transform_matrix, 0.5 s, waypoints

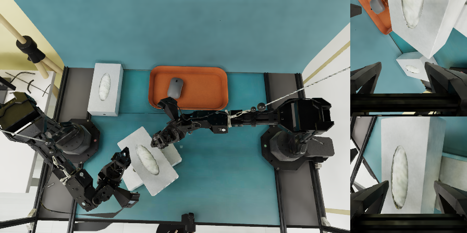R -24 84 176, -19 64 -74, 55 -56 -62, 65. L -89 209 201, 74 -21 -63, -44 55 -71, 64. Camera -214 18 1021, 33 1 -95, 3 -100 0
right matrix: 0.817 0.546 -0.187 -0.024 0.522 -0.561 0.643 0.084 0.246 -0.623 -0.743 0.176; gripper: 0.065
left matrix: -0.500 -0.444 0.744 -0.089 -0.808 0.549 -0.214 0.209 -0.313 -0.708 -0.633 0.201; gripper: 0.064

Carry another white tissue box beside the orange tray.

right matrix: 0.780 0.579 -0.238 -0.044 0.577 -0.519 0.631 0.079 0.242 -0.629 -0.739 0.177
left matrix: -0.636 -0.256 0.728 -0.122 -0.646 0.693 -0.321 0.188 -0.422 -0.674 -0.606 0.181
